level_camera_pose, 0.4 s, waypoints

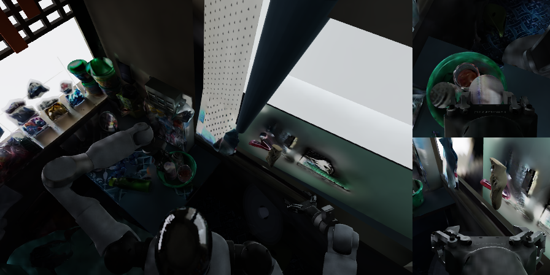R 432 1081 367, -28 58 76, 94 0 35, 102. L -179 1159 536, 32 94 -10, -29 0 -96, 59. Camera 1375, 2 85 53, 100 -2 0
R608770342472558576594500535102 L455790384532594490471500404059

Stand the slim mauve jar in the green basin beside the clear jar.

L455804384532594490470500404018
